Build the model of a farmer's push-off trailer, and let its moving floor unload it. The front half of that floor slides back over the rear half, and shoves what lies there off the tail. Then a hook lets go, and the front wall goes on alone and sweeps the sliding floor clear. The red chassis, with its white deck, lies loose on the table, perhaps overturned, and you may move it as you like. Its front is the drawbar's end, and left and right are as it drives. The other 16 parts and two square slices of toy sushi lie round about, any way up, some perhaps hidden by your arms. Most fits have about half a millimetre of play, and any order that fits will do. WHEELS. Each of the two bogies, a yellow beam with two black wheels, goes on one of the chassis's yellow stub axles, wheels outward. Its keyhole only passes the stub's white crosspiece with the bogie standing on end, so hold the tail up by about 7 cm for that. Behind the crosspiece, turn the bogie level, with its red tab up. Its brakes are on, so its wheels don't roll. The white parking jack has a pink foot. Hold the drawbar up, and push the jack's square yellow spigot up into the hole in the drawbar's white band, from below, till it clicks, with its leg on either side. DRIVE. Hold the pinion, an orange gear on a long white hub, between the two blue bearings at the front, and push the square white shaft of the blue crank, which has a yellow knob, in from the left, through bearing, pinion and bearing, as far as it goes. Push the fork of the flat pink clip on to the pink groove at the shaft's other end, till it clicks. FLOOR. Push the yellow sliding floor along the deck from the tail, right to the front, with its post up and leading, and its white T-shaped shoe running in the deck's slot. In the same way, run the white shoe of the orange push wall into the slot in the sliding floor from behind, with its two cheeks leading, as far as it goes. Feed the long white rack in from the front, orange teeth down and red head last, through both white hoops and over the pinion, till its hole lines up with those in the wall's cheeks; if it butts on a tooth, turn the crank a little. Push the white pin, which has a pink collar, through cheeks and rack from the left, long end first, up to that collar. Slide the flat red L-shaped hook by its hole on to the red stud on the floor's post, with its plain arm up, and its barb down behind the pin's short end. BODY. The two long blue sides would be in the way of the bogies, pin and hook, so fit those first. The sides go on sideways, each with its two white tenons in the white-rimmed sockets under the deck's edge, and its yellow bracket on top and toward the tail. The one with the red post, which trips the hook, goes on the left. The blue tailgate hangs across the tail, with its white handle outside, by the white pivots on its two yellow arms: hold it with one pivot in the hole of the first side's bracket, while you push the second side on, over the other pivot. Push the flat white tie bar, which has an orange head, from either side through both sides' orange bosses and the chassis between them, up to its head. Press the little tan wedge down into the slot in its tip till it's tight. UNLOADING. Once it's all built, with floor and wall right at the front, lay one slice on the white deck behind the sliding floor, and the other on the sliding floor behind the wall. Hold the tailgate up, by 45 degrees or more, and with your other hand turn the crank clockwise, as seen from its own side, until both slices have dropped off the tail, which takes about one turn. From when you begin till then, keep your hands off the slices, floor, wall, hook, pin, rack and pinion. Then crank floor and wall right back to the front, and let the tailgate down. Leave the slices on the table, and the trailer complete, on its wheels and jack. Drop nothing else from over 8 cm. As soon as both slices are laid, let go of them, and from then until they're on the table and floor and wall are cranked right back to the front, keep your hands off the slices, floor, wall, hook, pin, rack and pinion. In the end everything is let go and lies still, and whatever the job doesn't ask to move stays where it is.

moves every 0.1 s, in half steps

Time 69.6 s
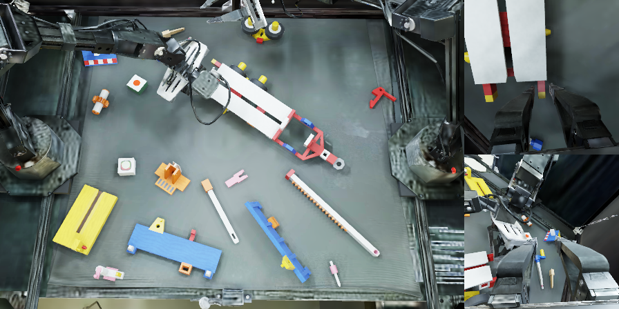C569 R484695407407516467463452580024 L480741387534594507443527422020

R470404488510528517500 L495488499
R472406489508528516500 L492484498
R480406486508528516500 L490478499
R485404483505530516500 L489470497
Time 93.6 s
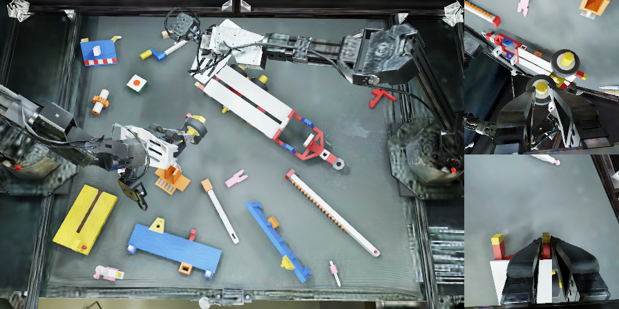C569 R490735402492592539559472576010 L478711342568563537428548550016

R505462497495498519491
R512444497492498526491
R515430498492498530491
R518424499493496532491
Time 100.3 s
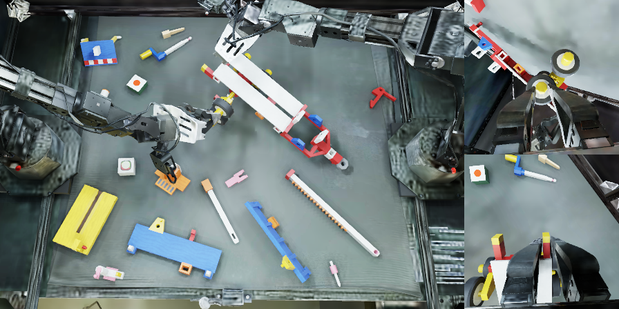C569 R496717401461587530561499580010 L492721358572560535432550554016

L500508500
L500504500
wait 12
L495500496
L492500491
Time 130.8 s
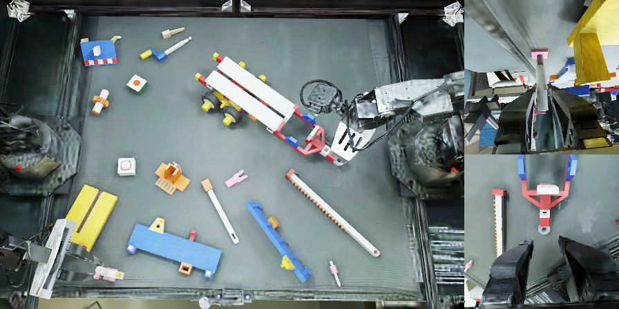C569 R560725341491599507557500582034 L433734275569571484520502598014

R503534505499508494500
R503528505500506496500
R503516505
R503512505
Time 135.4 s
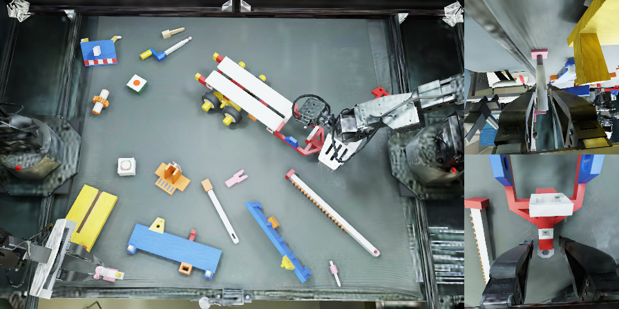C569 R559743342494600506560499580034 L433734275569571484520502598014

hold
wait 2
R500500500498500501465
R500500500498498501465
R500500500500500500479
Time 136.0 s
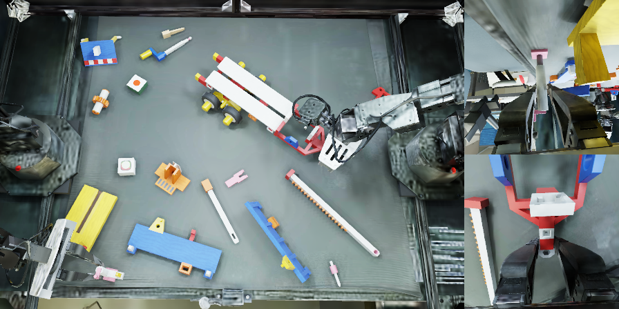C569 R559743342494600506561499580019 L433734275569571484520502598014

R500498500500500500482
R500500500500498500482
R500500500500498500482
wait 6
R500484500497500495490
R498466501492500491490
R494452501490500487490
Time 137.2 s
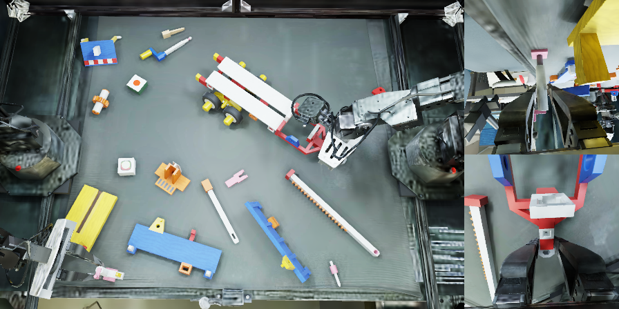C569 R560741342497600504560498580019 L433734275569571484520502598014

R491448501488500488490
R487444501488500488490
R486444504488500488490
R484444505489500490490
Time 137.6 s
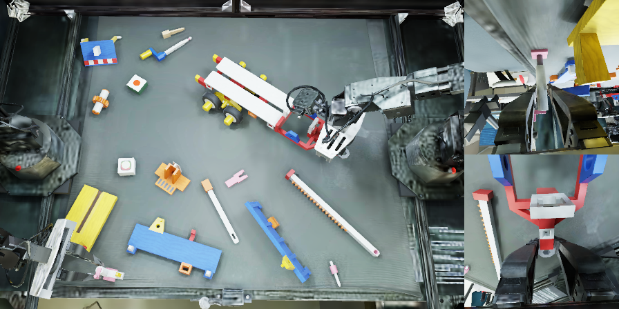C569 R559732343508600497560498580019 L433734275569571484520502598014

R484446505489502490490
R482444506488500488490
R481444507488500488490
R484460508492500495490
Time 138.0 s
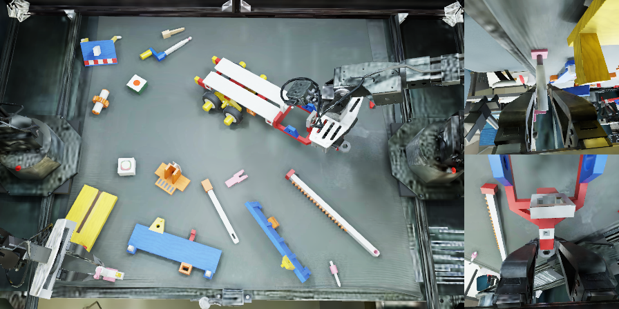C569 R558725343516598490560498580019 L433734275569571484520502598014

R487478505
R490488503
R489488502
R490488503
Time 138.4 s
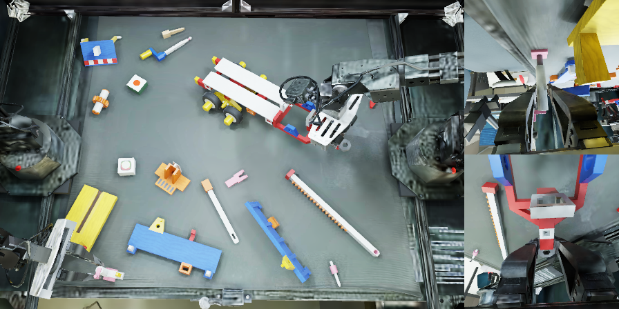C569 R558724343517598490560498580019 L433734275569571484520502598014

R489488504
R490492503
R492494502
R494496501
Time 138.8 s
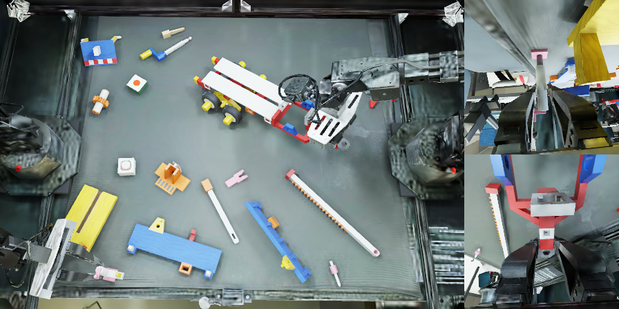C569 R557723343516598489560499580019 L433734275569571484520502598014

R497498502
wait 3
L500488500
L500480500
L500462500
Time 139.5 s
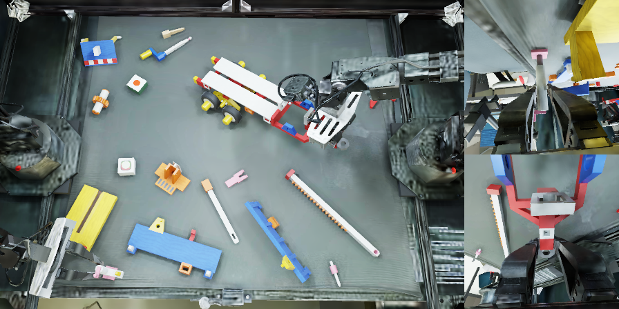C569 R557723344516598489560499580019 L433733276569571485521500598014

L501450497
L509440499
L518434503496494500490
L536430513493486500490
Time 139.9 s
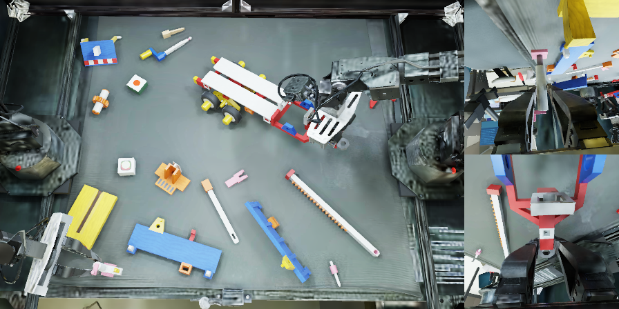C569 R557723344516598489560499580019 L434724277569571486519500598014

L552428520493482500490
L567428530493478500490
L577428536493476500490
L577436536492476498490
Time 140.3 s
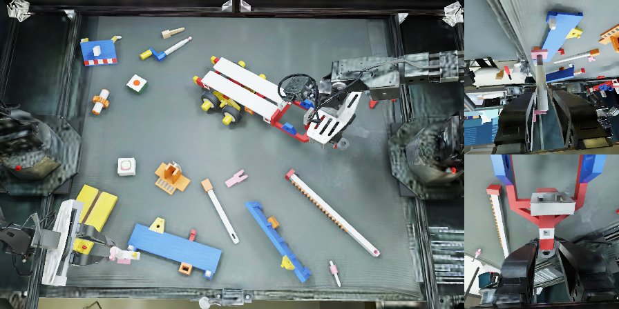C569 R557723344516598489560499580019 L446714283570571494507501600014

L572444531492478498490
L569448529492480498490
L544462516495488499490
L548464518495486499490
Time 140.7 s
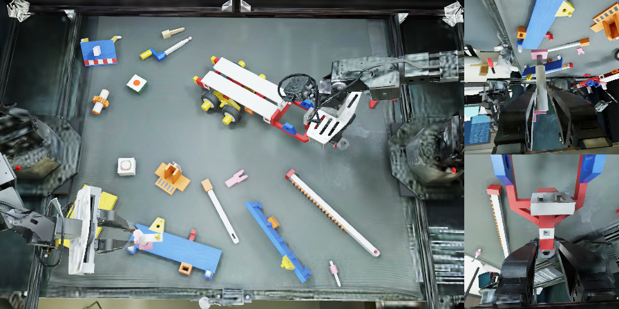C569 R557723344515598489560499580019 L456708288571570501496503600014

L555464518495486499490
L570462528493480497490
L551470519495486499490
L552474518495486499490
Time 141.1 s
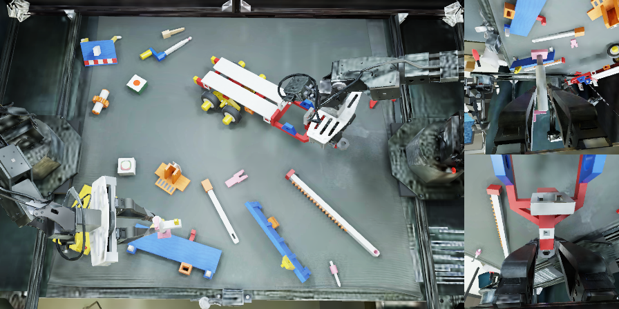C569 R557723344515598489560499580019 L466703293571570507486505599014

L560478522495484499490
L574476530493480497490
L554478521496486498490
L553482519495486499490
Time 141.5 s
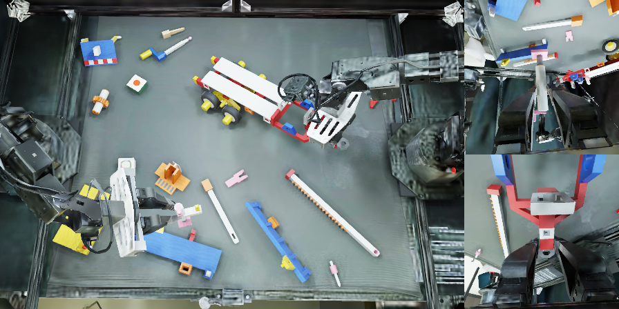C569 R557723344515598489560499580019 L476701298570570513475507597014

L562486519495484499490
L575486532493480497490
L556488523496486498490
L556492520496486498490
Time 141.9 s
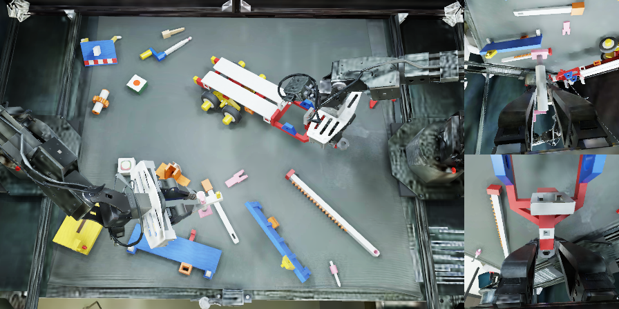C569 R557723344515598489560499580019 L486701304568570519465508593014

L563496520495484496490
L574500530493480497490
L556494523495484496490
L554498521495486496490
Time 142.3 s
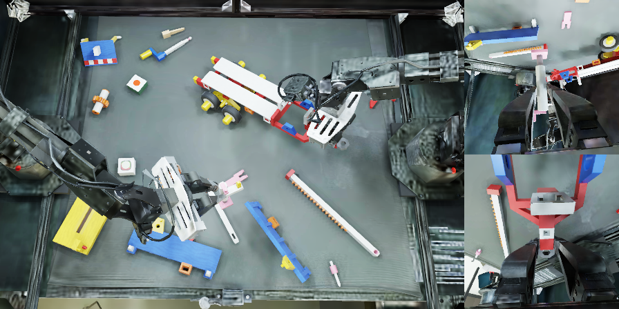C569 R557723344515598489560499580019 L496703309566571526456509590014

L562504521493484497490
L573508529492480495490
L554498524494484494490
L554502521494486494490
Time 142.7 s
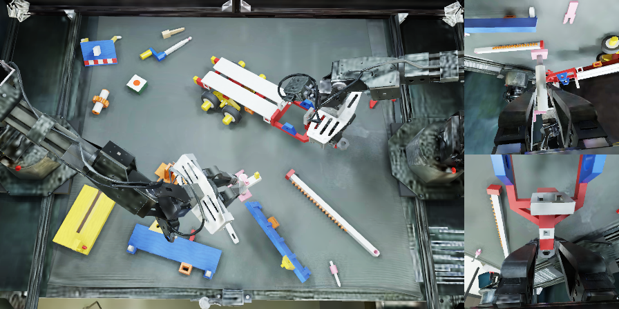C569 R557723344515598489560499580019 L505706314563571531447510584014

L561508520494484494490
L571516530494480494490
L551506523495486496490
L550508521495486496490
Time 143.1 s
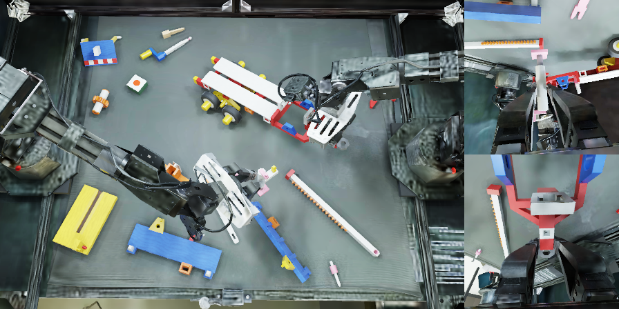C569 R557723344515598489560499580019 L515711318560571536440511579014

L556514520494484494490
L566524526494482494490
L550510521497488495490
L547510521497488495490
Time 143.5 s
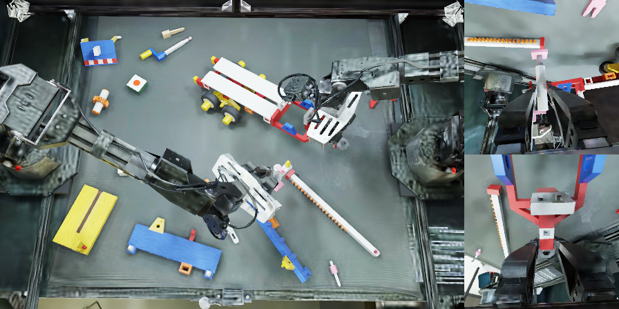C569 R557723344515598489560499580019 L524718323557571541433512573014

L554516521496486493490
L564524525493482492490
L546510519496488493490
L545510517496488493490
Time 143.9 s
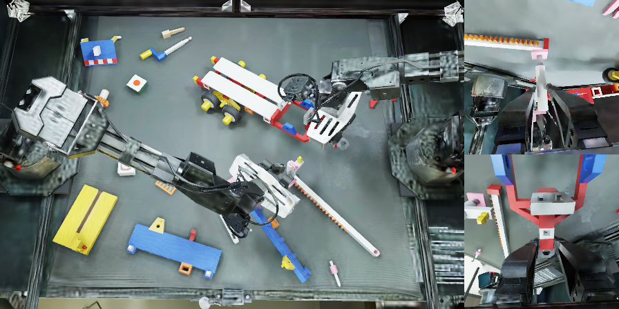C569 R557723344515598489560499580019 L532725327554572545427513567014

L549514512496488493490
L550516517496486493490
L544512518494488494490
L534510514494490494490
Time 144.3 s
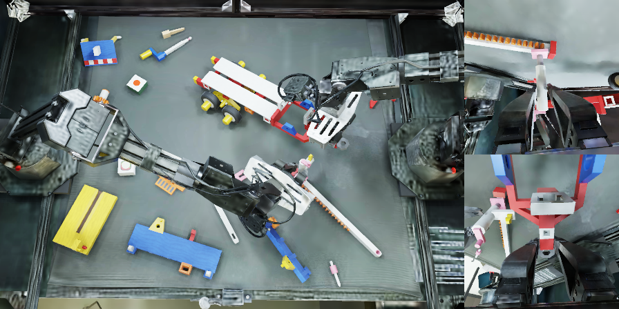C569 R557723344515598489560499580019 L539729330552570548423514563014

L526518512495492496490
L521524511495492499490
L514526512494492501490
L508526514494494501490
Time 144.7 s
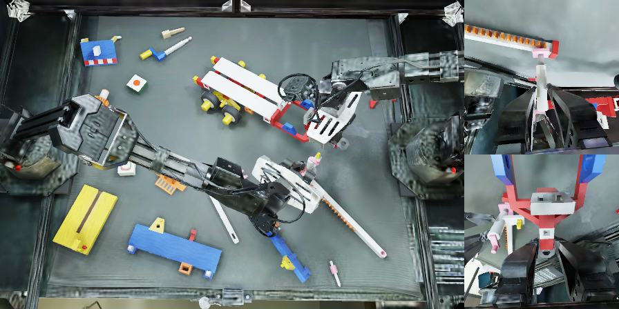C569 R557723344515598489560499580019 L543729331553569549422517561014

L506524518495494503490
L507526519495494503490
L509524523495494503490
L507526524495494503490
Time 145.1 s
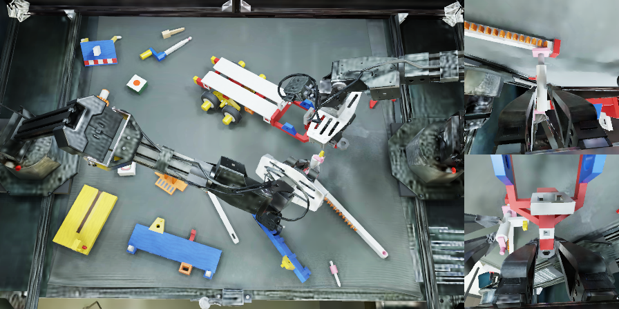C569 R557723344515598489560499580019 L545729332553568550422517560014

L501528521494496506490
L496528516494496506490
L494528510494496506490
L493528509494496506490
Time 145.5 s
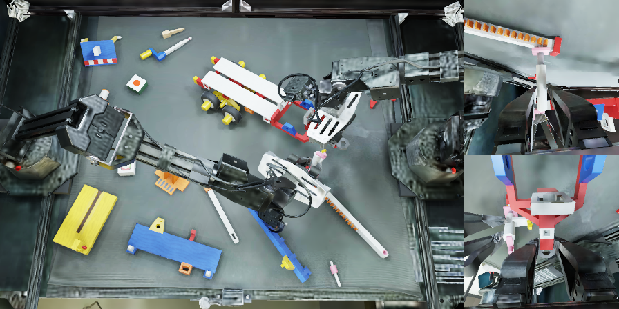C569 R557723344515598489560499580019 L546729333553568550422518560014

L491530508494496506490
L492526507496496505490
L492528507494496506490
L492528507496496505490
L491526505496498505490
L494530510500494500490
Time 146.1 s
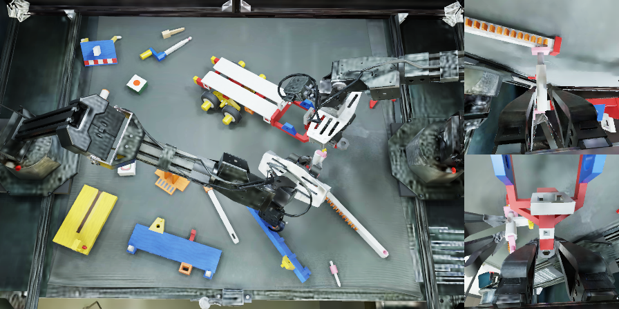C569 R557723344515598489560499580019 L547729334554568550422518559014

L497536518504492495490
L498538520508492493490
L498542520510492494490
L498542520510492494490
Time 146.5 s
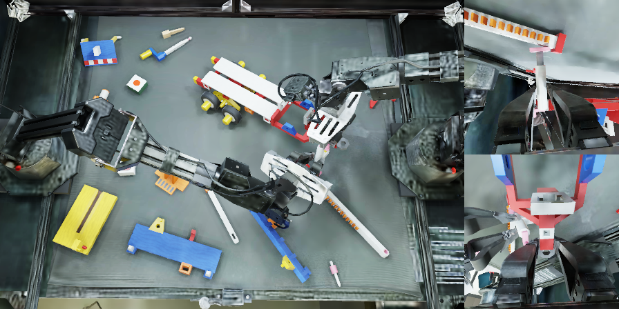C569 R557723344516598490560499580019 L549729337557560556421522557014

L496542516510492497490
L491542517506494499490
L492536519504494500490
R498500497 L492536521503494501490
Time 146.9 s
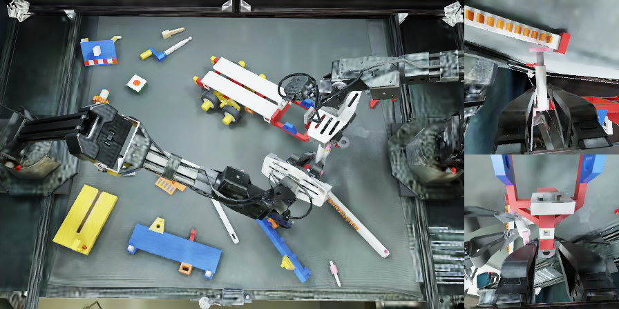C569 R557723344516598490560499580019 L549730337559553561421523557014

L489526521500494504490
L487520522499494505490
R498500497 L486522520497494507490
L487522522497494507490
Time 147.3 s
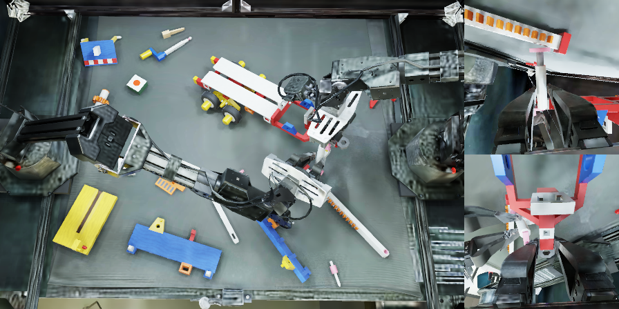C569 R557723344516598490560499580019 L549730337559552561421522557014

L487522522497496507490
L488522523497494507490
L488522523497494507490
L490522522497494507490
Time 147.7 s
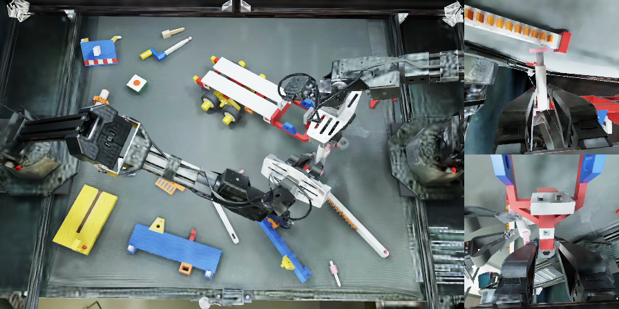C569 R557723344515598489560499580019 L549730337559552561421522557014

L490522522497494507490
L489522525496494505490
L489524525496494505490
L490518522496494505490
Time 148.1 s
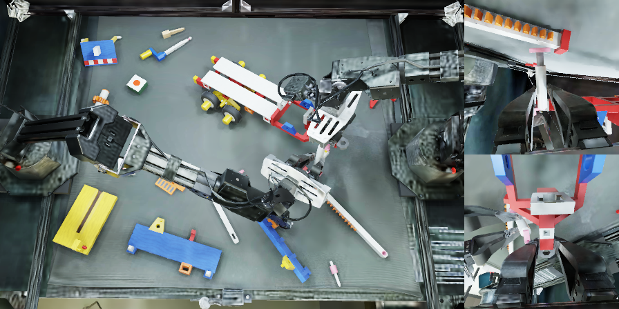C569 R557723344515598489560499580019 L549730337559553561421522557014

L489518525496494505490
L491520524503494501490
L491520524510492497490
L492522526516492495490
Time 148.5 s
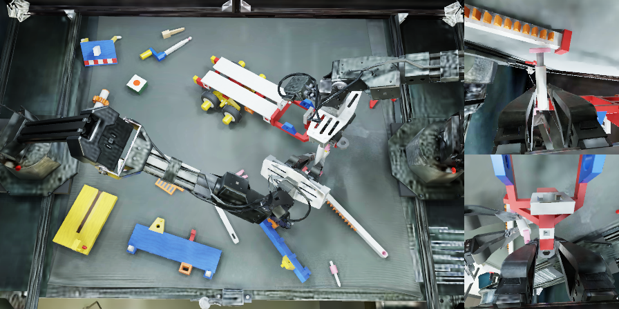C569 R557723344515598489560499580019 L549730337560548564421522558014

L491526524518492494490
L491524528518490494490
L491528524519492493490
L493534520520494495490
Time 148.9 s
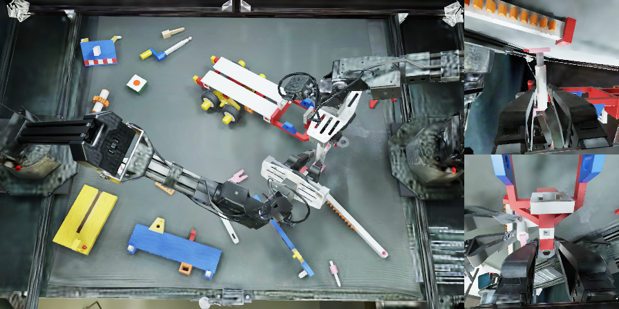C569 R557722344515598490560499580019 L549727339561537570421523557014

L492548521519492496490
L492554521515492498490
R502506499 L492556521516494500490
R502506499 L494516517509496499490
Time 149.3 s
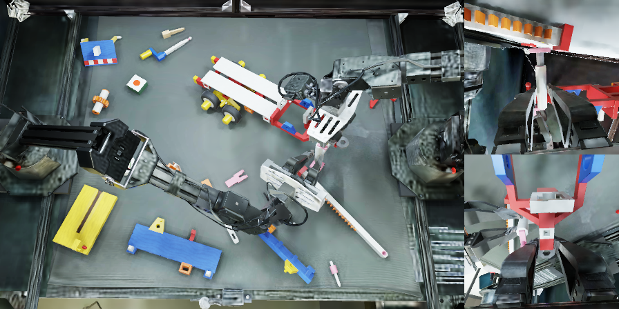C569 R556722344514598489561500579019 L548729339561528574421520558014

R503504501 L492516521
L493522523
L493522523
L494524525
